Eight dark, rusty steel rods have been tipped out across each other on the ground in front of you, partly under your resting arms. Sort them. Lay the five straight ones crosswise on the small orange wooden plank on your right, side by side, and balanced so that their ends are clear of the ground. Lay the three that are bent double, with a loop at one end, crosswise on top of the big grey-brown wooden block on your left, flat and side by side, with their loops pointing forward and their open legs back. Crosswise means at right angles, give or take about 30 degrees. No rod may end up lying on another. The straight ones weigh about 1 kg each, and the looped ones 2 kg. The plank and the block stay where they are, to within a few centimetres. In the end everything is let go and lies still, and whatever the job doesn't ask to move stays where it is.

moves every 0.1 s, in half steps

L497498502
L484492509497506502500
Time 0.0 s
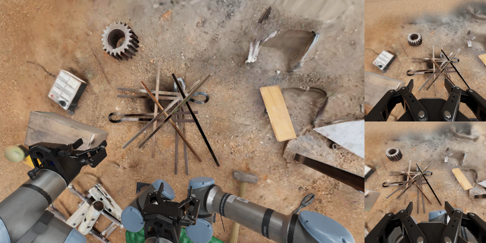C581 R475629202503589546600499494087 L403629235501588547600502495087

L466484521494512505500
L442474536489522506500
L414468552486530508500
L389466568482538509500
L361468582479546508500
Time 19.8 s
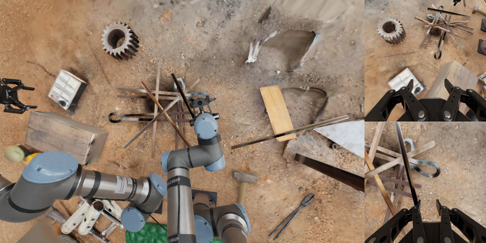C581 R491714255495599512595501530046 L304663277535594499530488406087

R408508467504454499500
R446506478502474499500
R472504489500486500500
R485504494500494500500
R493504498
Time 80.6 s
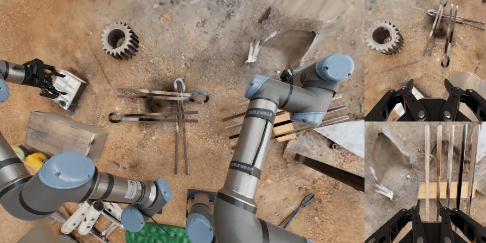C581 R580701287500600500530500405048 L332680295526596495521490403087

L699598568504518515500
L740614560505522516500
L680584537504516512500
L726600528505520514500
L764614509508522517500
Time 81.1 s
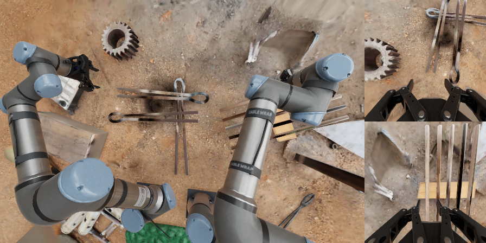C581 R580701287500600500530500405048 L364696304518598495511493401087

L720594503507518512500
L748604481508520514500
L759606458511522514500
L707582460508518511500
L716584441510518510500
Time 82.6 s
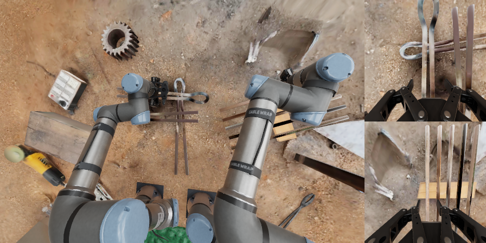C581 R580701287500600500530500405048 L433724288505600503491503400087

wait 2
L500508500500500500491
L500516500500500500491
L500524500500500500491
L499532498
L499536498
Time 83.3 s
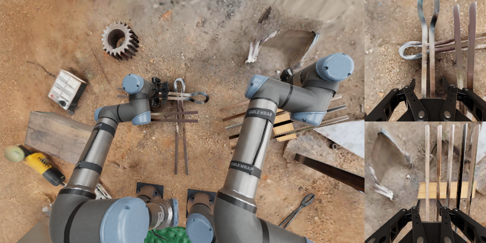C581 R580701287500600500530500405048 L433726288505600503491503400078

L499538498
L499540498
L500540500
L500538500
L500538500
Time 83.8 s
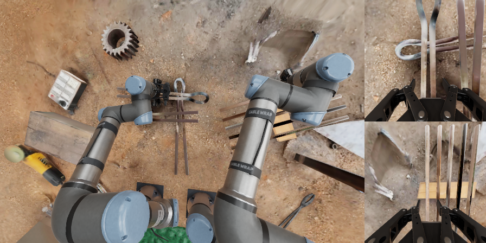C581 R580701287500600500530500405048 L433731288505600503491503400078

L500534500
L500530500
L500522500
L500516500
L500510500
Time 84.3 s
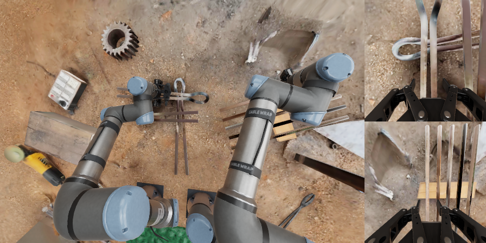C581 R580701287500600500530500405048 L433734289505600503491503400078

L502508499
L502506499500500500460
L502502499500500500460
L500500500500500500460
L499500498
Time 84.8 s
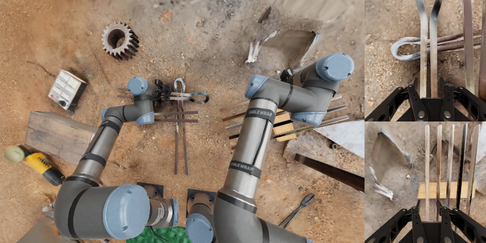C581 R580701287500600500530500405048 L433735289505600503491503400058

L499500498500500500460
L499500498500500500460
L500500497500500500460
L500500497498500501460
L500500497497500500460
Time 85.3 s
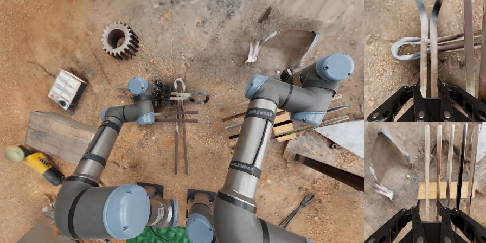C581 R580701287500600500530500405048 L433735289505600503491504400047

hold
hold
hold
hold
L499494498
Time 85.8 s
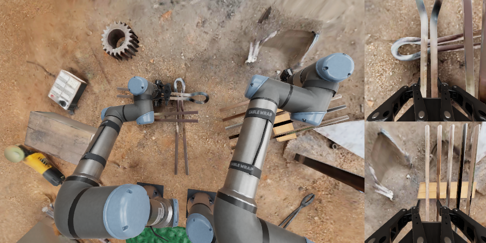C581 R580701287500600500530500405048 L433735289505600503491503400047

L499490498
L499478498
L500466500
L500442500
L499420506
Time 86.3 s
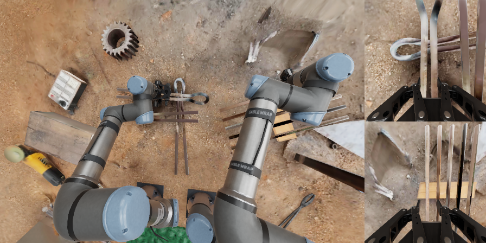C581 R580701287500600500530500405048 L433733287506600501491501400047

L499386508504500502490
L498358507501500504490
L498336507500500507490
L499322506500500507490
L499358506500500507490
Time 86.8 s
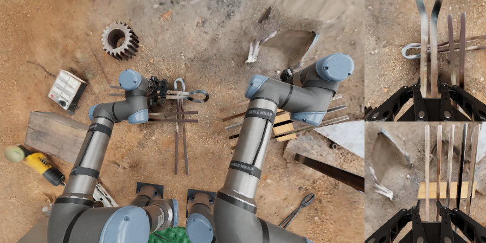C581 R580701287500600500530500405048 L433714288503600500491500400047

L500356503500500507490
L500352503500500507490
L500380503
L500408503
L500440503
